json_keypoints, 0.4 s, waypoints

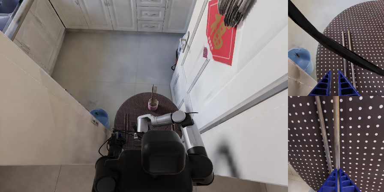R 192 -11 42, -25 -16 -96, 97 -6 -24, 5. L 244 235 131, 82 0 -58, 0 -100 0, 13. Camera 37 37 1314, 39 0 -92, -2 -100 -1
{"right": {"points": [221.8, 8.0, 156.9, 180.0, -10.4, 45.2, 204.5, -12.1, 39.2]}, "left": {"points": [145.8, 234.9, 200.0, 243.9, 218.7, 130.8, 243.9, 251.8, 130.9]}}

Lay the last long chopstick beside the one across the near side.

{"right": {"points": [217.3, 4.1, 129.6, 170.7, -17.2, 19.5, 207.1, -17.0, 10.4]}, "left": {"points": [145.9, 235.0, 200.2, 244.0, 219.1, 131.1, 243.9, 251.9, 131.2]}}
